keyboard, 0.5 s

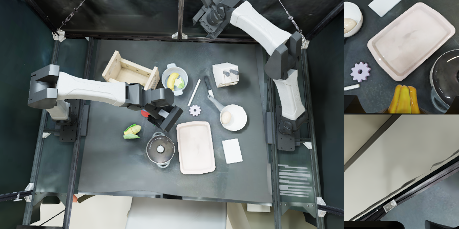R 122 854 580, -10 89 44, 75 36 -56, 72. L -33 895 194, 50 82 -28, -58 8 -81, 44. Camera 983, 0 97 23, 100 0 0

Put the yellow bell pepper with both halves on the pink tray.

R> x1 L> d3 s3 x5
